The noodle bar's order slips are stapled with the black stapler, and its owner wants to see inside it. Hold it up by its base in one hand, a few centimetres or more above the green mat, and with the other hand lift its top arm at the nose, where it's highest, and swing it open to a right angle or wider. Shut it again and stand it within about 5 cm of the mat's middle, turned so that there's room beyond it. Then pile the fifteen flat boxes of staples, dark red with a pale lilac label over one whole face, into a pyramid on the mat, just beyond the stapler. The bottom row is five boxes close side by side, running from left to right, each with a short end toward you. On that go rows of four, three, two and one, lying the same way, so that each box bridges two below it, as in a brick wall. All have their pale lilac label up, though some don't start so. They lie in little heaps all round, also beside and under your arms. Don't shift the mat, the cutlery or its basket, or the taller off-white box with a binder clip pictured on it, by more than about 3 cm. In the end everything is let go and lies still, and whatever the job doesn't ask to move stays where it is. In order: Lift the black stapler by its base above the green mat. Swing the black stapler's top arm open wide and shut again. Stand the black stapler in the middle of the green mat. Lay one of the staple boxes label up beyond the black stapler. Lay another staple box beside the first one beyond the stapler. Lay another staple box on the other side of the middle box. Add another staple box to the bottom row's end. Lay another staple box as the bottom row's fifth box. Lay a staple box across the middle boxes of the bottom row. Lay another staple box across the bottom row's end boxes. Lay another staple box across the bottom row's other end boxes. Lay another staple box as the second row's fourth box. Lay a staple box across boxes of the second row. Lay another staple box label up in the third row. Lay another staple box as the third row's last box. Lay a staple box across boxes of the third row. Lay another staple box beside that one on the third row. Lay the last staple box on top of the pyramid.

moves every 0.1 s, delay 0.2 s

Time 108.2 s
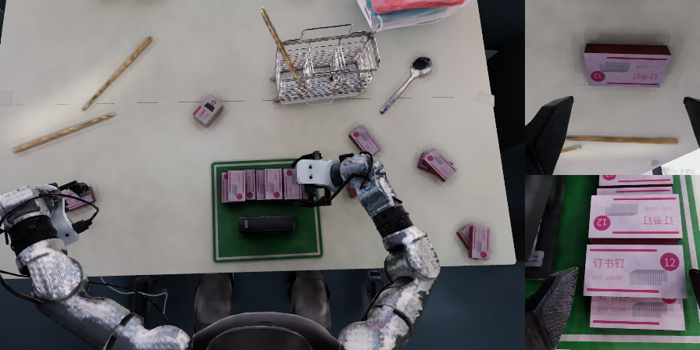C578 R520705285430571497496500600079e567662243 L400701276490597524408500460081e431641237

R500474500
R509474502500509500500
R517482503500517502500
R524489504500523502500
R523489505500524502500
R524488506501524501500
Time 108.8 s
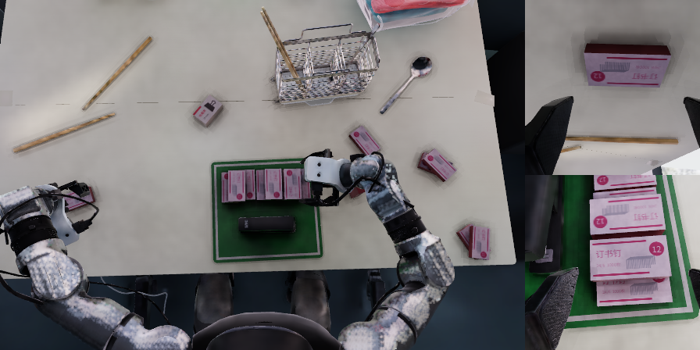C578 R525699285431573505508500600079e571659241 L400701276490597524408500460081e431641237

R525489506501524501500
R526489506501524501500
R526489506500524502500
R526489506500524502500
R527489505501524501500
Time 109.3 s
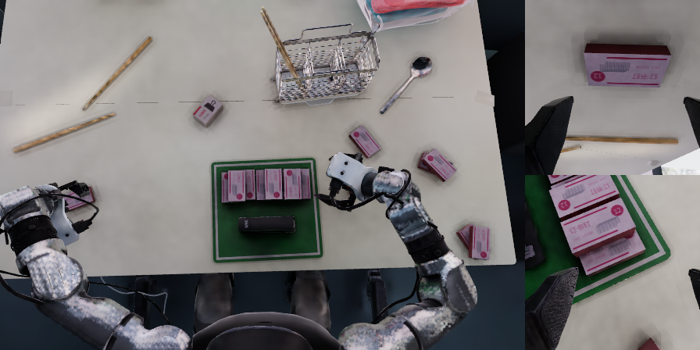C578 R536696287438572530542499591079e578657233 L400701276490597524408500460081e431641237

R528489505501525501500
R528489505501525501500
R528490505500524501500
R530490504500524500500
R531491504500524500500
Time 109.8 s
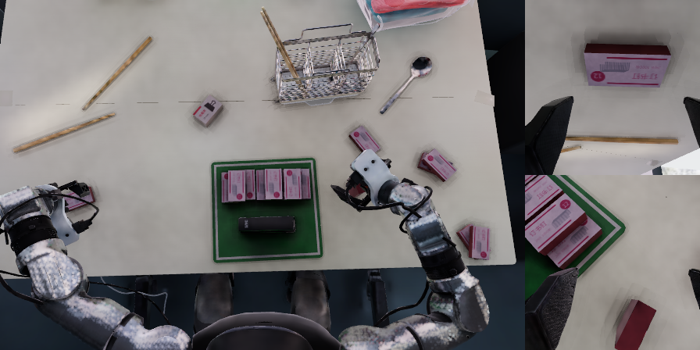C578 R547693290451572550571499570079e581656226 L400701276490597524408500460081e431641237

R531492503500524500500
R530494503500525500500
R529497502500525500500
R529498502500524500500
R531499501500524500500
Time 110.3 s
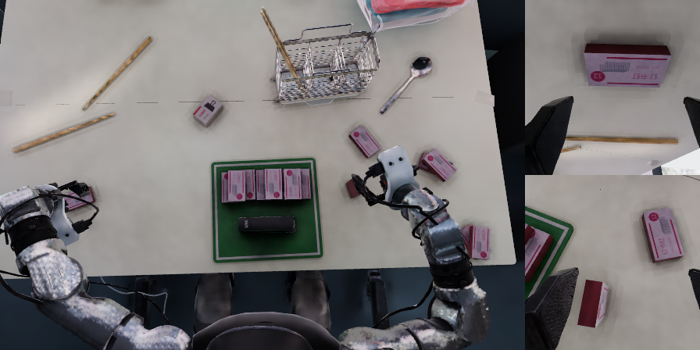C578 R559690293473571564592499540079e582658224 L400701276490597524408500460081e431641237

R531500501499524501500e493515502
R531501500499524501500e493514503
R532502500499525500500
R532501500499524499500
R530501500499524500500
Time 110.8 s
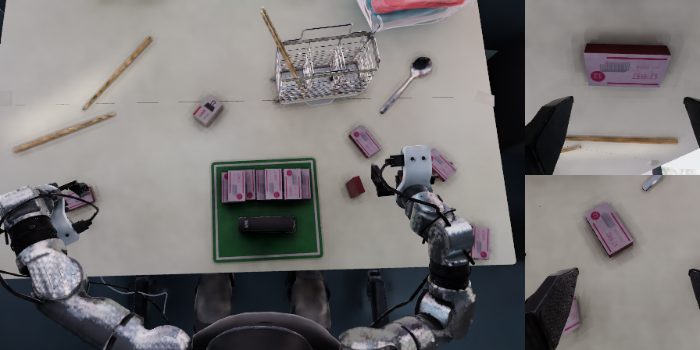C578 R571690295497571570600499506079e579664225 L400701276490597524408500460081e431641237

R531501500499524500500
R530502500499524500500e497501504
R530502500499524500500e499499505
R529501500500523500500
R528501501500523500500
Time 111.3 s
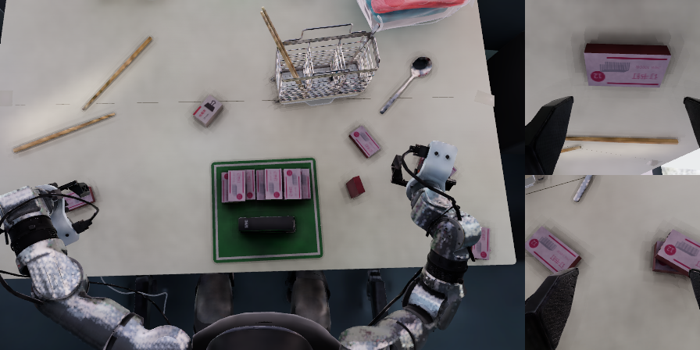C578 R582690296520571567596499473079e576667227 L400701276490597524408500460081e431641237

R518501500500515500500
R518501500500514500500
R518501499499514499500
R519501500499515499500
R514501498499510499500
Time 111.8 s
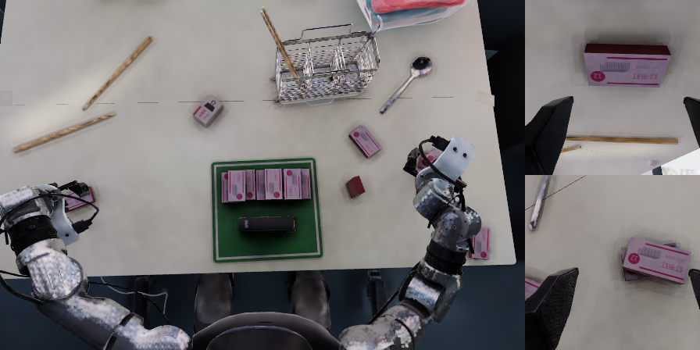C578 R592691298538571559584500445079e574667231 L400701276490597524408500460081e431641237

R512501498499508499500
R510500499500507499500
R511499500500508499500
R511499500500508499500
R511499500500508499500
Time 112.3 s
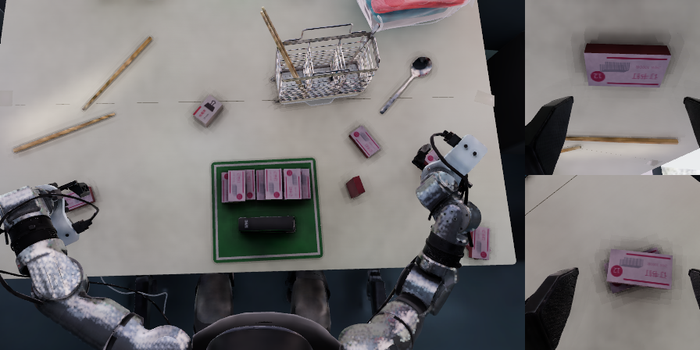C578 R598691298546572552575500434079e573667234 L400701276490597524408500460081e431641237

R510500499499508498500
R507500499499505498500
R504499499499503498500
R502499499
hold
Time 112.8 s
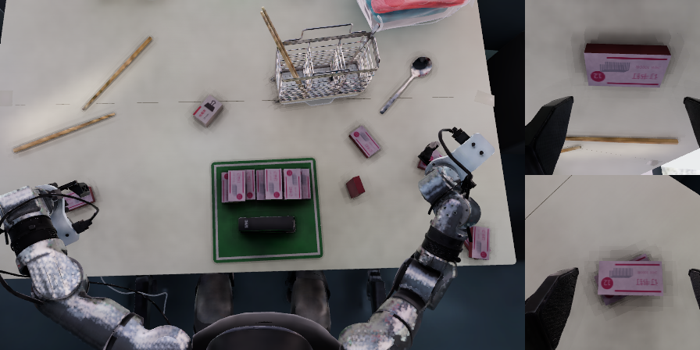C578 R601691298551572547567500426079e572666236 L400701276490597524408500460081e431641237

hold
hold
R502511501
R502520503
R503524502
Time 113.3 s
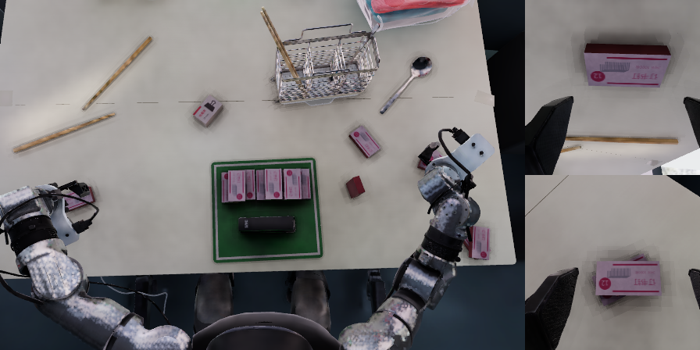C578 R601692298552572546567499426079e572666236 L400701276490597524408500460081e431641237

R502522500
R502518499
R501516499
R501513499
R501511499
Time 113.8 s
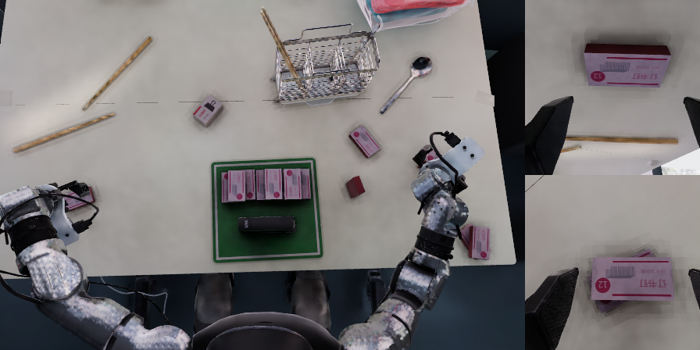C578 R602700299553571546567499426079e571668235 L400701276490597524408500460081e431641237

R501511499
R501511498
R501511498
R500509498
R501506499
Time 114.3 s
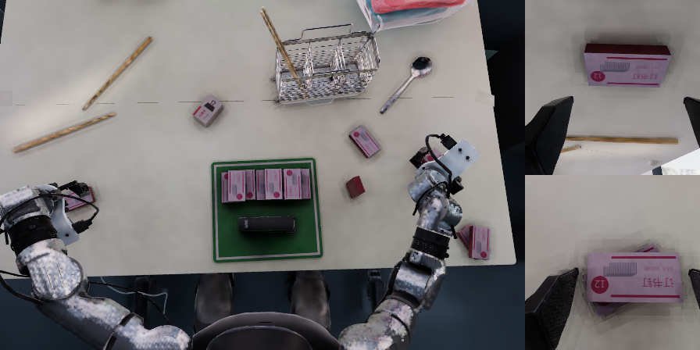C578 R602704299553571546567499426079e570669235 L400701276490597524408500460081e431641237

R500503499
R501502498
hold
hold
hold
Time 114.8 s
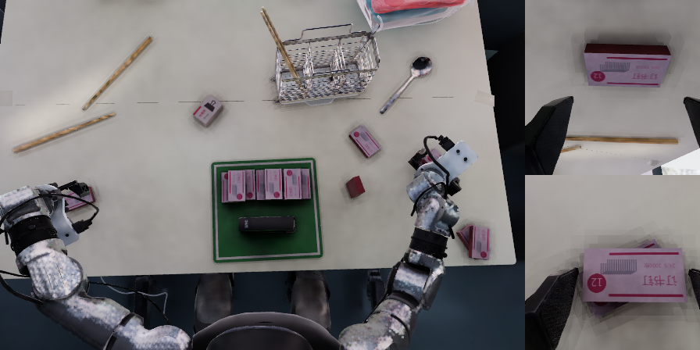C578 R602706299553571546567499425079e570670234 L400701276490597524408500460081e431641237

R500501499501500500500
hold
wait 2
R500500501500500501477
R499500501500500501477
R500500500500500500486
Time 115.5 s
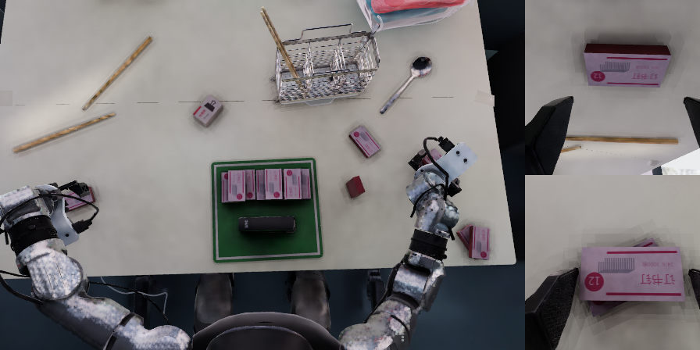C578 R602706299553571546567499426074e570670234 L400701276490597524408500460081e431641237

R500500499500500500489
R500500500500500500489
R500500500500500500489
hold
hold
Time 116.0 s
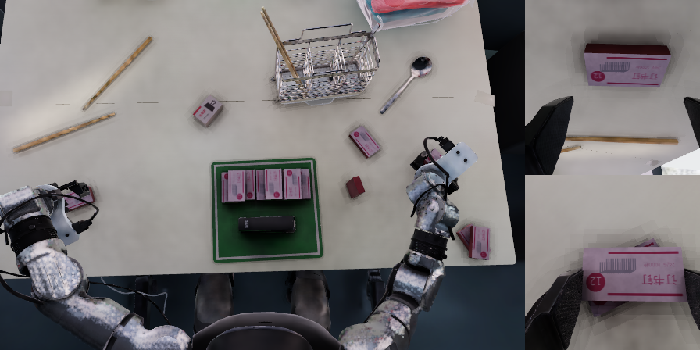C578 R602706299553571547567499426068e570670234 L400701276490597524408500460081e431641237

R500490500
R500481500
R488478500500491500490
R476481500501483500490
R466485499501477500490
R463485500501476501490
R463484500501476501490
